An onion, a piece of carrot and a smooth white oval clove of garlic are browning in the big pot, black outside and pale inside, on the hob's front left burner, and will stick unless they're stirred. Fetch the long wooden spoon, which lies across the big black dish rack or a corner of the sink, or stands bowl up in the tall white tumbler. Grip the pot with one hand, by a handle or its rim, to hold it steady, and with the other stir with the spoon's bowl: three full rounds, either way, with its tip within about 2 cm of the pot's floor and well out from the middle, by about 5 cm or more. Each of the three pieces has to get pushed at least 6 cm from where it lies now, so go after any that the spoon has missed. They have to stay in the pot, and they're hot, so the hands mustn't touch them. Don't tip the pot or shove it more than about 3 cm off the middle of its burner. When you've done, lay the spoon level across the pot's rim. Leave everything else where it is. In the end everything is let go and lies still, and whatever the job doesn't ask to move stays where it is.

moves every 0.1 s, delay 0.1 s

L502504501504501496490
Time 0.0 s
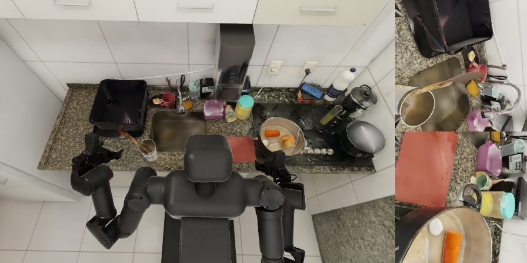C562 R591767352483560578597498523108e578733228 L399737355532559574593497462107e414750260

L504508503507502492490
L506513504512503485471
L509515505516504481477
L510517504518502478466e551516500
L512516502519501477478e544507490
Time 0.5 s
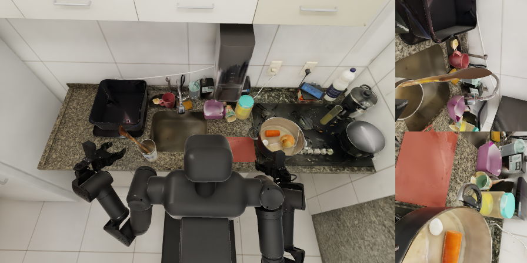C562 R591767352483560578597498523108e578733228 L403742357547534581588486455077e429757261

L511518497518498478478
L513519496517497478488
L511522491511498483493
L511520493507499487500
L507510497503500493500e498490487
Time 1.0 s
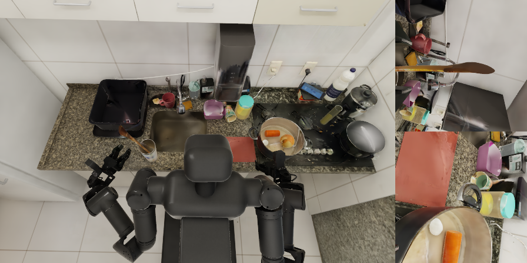C562 R591767352483560578597498523108e578733228 L408747356550490586582473449052e440752247

L503506499e497495493
hold
hold
hold
L507500511500500500492
L514499521500500500492
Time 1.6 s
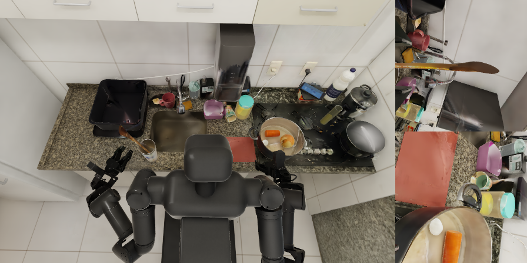C562 R591767352483560578597498523108e578733228 L410750356549488586581470449051e439750244

L520497528501501500484e487501505
L521496531501501500488e482499504
L517499522500501500487
L512498514500501500493
L505498507500501500468e489496499
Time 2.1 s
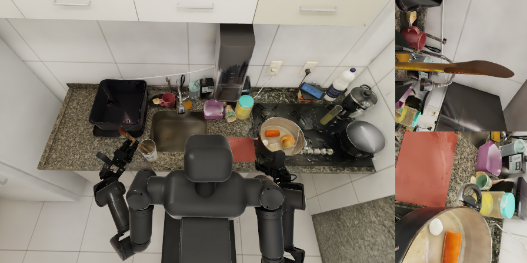C562 R591767352483560578597498523108e578733228 L417749368549487586581470449032e435751247

L503498503500501500470e490495497
L501502500499500500481
L501502500499500500490
L501502499500500500490
L501502499500500500490
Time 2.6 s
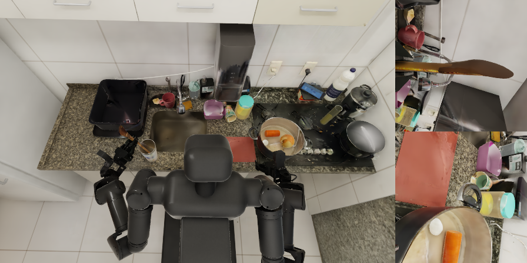C562 R591767352483560578597498523108e578733227 L418748370550487586581470449011e432750246

L500502500
L500502500
L500502500
L500502500
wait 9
R496499499504495497500 L498490500
R492498497509489493500 L496478501
R486502493512483490500e514461480 L493458501e472484492
R482503492515480488500e523462485 L491445501e465480492
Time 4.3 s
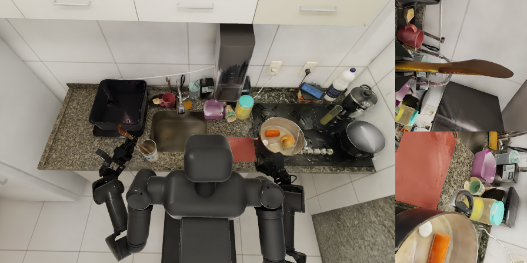C562 R589764353478552583594487532108e578728225 L417743370549487586580468450011e430749246

R478503492517477484493 L491439500
R476502494518476483493 L490435501
R473498498519476481488e531497510 L491434502
R473494502519477480492e535500514 L492436501
R469492504518476479488 L503445502502502500490
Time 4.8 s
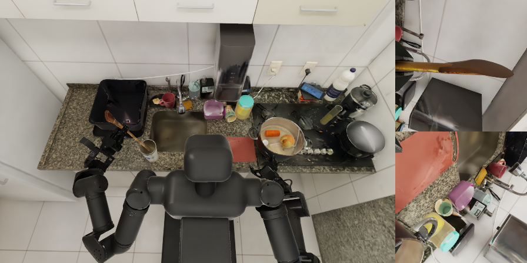C562 R577762352457533584564446554098e590721224 L413715371549488586580467450011e414741246

R471489508518478479492 L514455503501503499490
R469486511519479478488 L531474504500506497490
R468484513519479476492 L543486504500507496490
R467482515519478475488 L553499504499509495490
R465479516519478475492 L557504504499510496490
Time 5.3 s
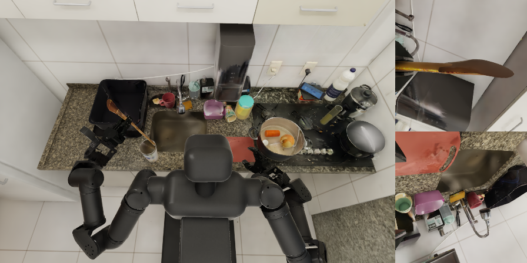C562 R559756356436530571507411544080e603727237 L427702373556487582573461444011e407739251

R466479515519480475488 L558509505498509496490e506515514
R465480513519480476492 L559511504498509495490e508517516
R464481511520479475488 L558511503499510495490
R464481510521479474492 L556512503498510496490
R464482508521480475488 L555512503498509496490
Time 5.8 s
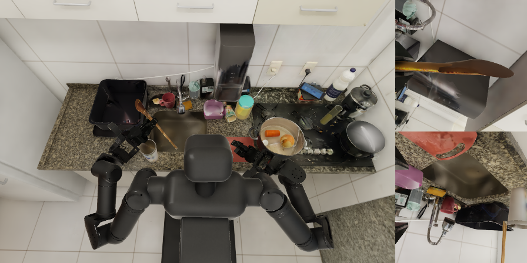C562 R543747362429539558455411505063e617730257 L455711377567488573561453436011e409746258

R465483506521480475492 L555512502498509496490
R466483504521480475488 L555512501498509496490
R466483503521480475492 L554512502498509496490
R467483503522479475495 L555512502497509496490
R469483502522479474500 L556513502497509496490
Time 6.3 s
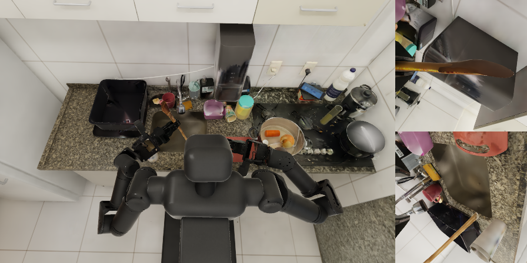C562 R526740364430551550429445456049e628725287 L481720379576489564550446432011e414753267

R473484502521481476500 L554512501497509496490e525520525
R473484502521481476500 L550511502497508496490e527518523
R475484503519483480500e474506570 L538505502498506496490
R479484503515485484500 L530503501499505497490
R488490502508492492500 L515499501
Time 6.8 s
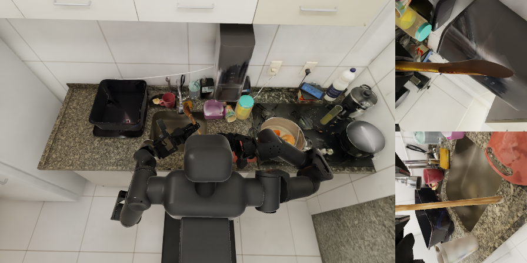C562 R517736364436560548432485428049e625722315 L502727380582489556540441430011e422759276

R496496502503498498500 L505496501
L500495501
L499495500
L499495500
L499495501
L499496500
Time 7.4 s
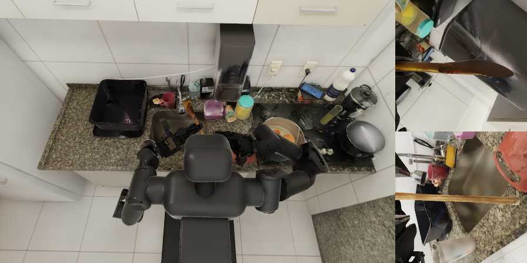C562 R515734365437560549434492425049e622721322 L504728380583488555538440430011e423760278

L499497500
L499498500
hold
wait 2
R492507505500500500493
R485515511500500500493
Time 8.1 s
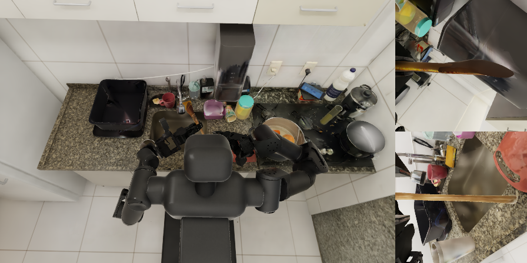C562 R514735366437560549434492425047e620723323 L504727380583488555538440429011e423760278

R480519514500499500486
R480520514499499500490
R484515510499499500488
R489510507499499500493
R494505503500500500468
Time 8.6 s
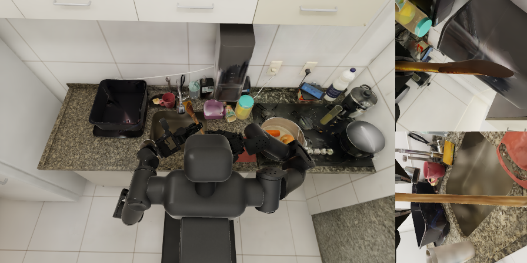C562 R506742371437560549435492425031e613729327 L504727380583488555538440429011e423760278

R498502501500500500471
R499500500500500500482
R500500500500500500489
R500500500500500500490
R500500500500500500490
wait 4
L500500500500500500534
L500500500500500500534
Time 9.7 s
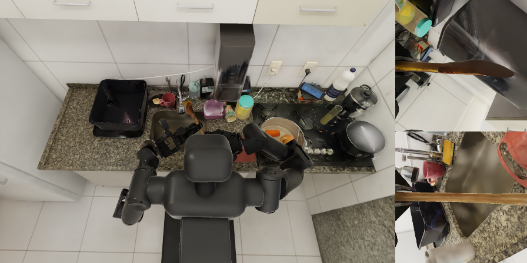C562 R505743372437560549434493425012e612730328 L504727380583488555538440429013e423760278

L500500500500500500528
L500500500500500500510
hold
hold
hold
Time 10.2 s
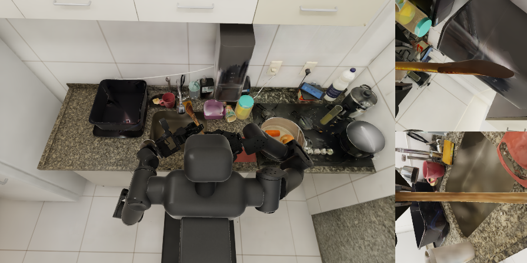C562 R505743372437560549434493425012e613730327 L504727380583488555538440429044e423760278

hold
R509498506500500501490
R518496511499500503490
R530489520500504509490
R536485523500507514490
R541482521499510522490
R541479518499512529490
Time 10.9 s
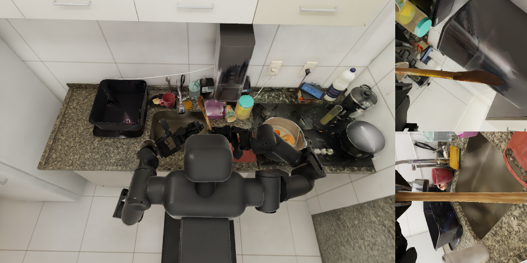C562 R516738379429549551434479428012e622726314 L504727380583488555538440429044e423760278

R545483514498513531490 Le494498501
R545485511498512532490 Le494498502
R549486511499513534490e490518436 L501502500
R552487511499513534490e477531442
R552486510500513534490
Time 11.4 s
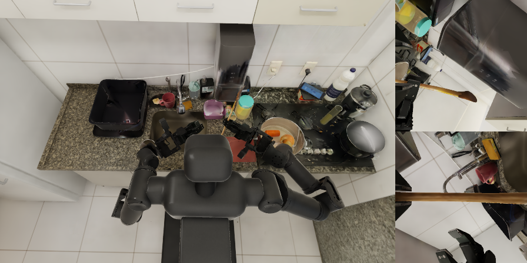C562 R538725386425500566448438441012e627727280 L504727380583488555538440429044e422760279

R552483510501513534490
R552484508501512534490 L507504502501501502506
R553485508502512534490 L515508503503504504506
R553485507503513534490 L525513503505507505513
R552486506503512534490 L531516504506508507510
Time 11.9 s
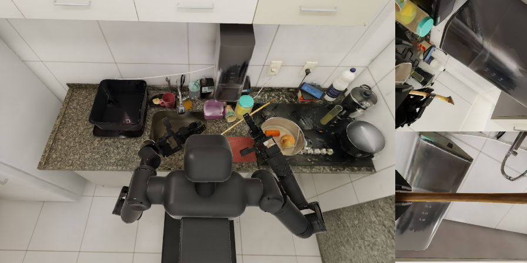C562 R562716390449462578479418446012e613740265 L508729381585489552538444426050e422760282

R551487506504511534490 L536519504507510508518
R551487506504512534490 L539520504508511508513
R550487505504512534490 L539521505508511508519
R550487504505511534490 L539519504508511508513
R550487504505511534490 L538518505509510508518
